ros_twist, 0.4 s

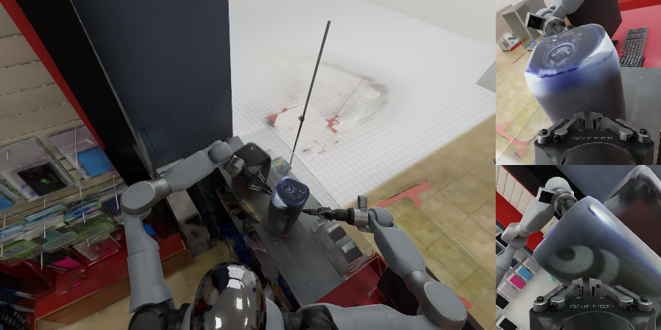R 428 -267 257, 14 98 -11, 68 -18 -71, 10. L 504 -127 265, -25 -79 -56, -80 49 -34, 11. Camera -64 -28 1143, 64 1 -77, 4 -100 2

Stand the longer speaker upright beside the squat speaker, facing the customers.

right_twist: {linear: {x: 0.014, y: -0.007, z: -0.003}, angular: {x: 0.00, y: 0.00, z: 0.00}}
right_gripper: {position: 0.012}
left_twist: {linear: {x: 0.012, y: -0.008, z: -0.002}, angular: {x: 0.00, y: -0.01, z: 0.02}}
left_gripper: {position: 0.012}
